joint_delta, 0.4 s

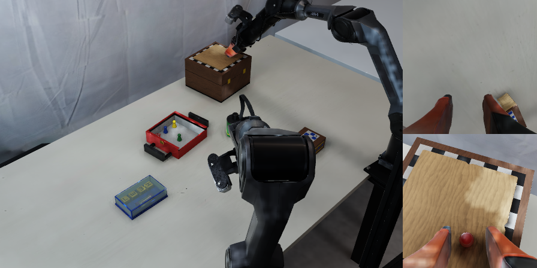R joints -5 134 -114 27 44 -42, 596 -284 130, 58 25 -77, 38 -92 -1, 27. L joints -34 77 -35 -22 31 -87, 178 87 111, 20 -39 -90, 84 -40 36, 26. Camera -301 715 870, 56 -54 -63, -70 -72 0

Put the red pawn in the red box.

R504500500500496500501 L500500500500500500501
